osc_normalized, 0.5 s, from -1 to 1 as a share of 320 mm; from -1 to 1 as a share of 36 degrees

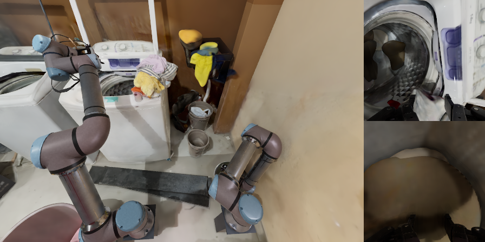R 353 -417 84, 0 0 -100, -27 96 0, 49. L 769 536 999, 65 -37 -67, 66 -17 73, 50. Camera -122 58 1420, 68 -4 -73, -5 -100 1

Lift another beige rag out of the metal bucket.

[0.003, -0.001, -0.014, 0.000, 0.000, 0.000, -0.14, -0.001, 0.000, 0.004, 0.000, 0.000, 0.000, -0.15]
